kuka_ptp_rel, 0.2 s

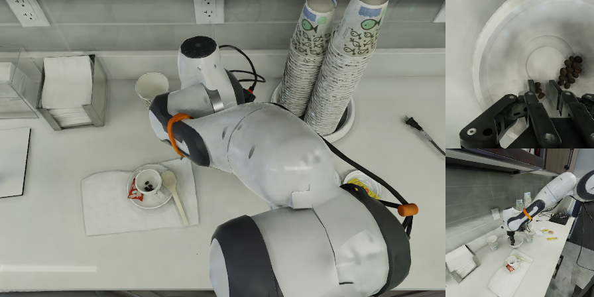R joints 12 53 14 -80 -14 130 -39, 666 280 16, -2 0 -100, -93 36 2, 25. Camera 204 157 893, 44 7 -89, 14 -99 -1

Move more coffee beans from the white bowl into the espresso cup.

PTP_REL {A1 0.64, A2 -0.18, A3 -0.83, A4 -0.18, A5 0.70, A6 0.46, A7 -0.33}
GRIP(25.4)
